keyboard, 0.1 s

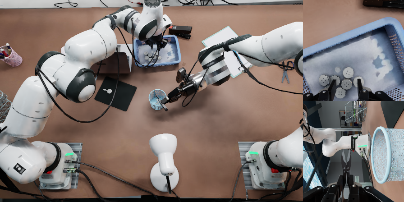R 43 872 293, -87 0 -50, 0 100 -1, 17. L 9 955 661, 4 100 5, 96 -3 -27, 42. Camera 1028, -2 95 32, 100 2 0

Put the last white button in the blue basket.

R> x1 L> a3 r3 s9 q2 x1
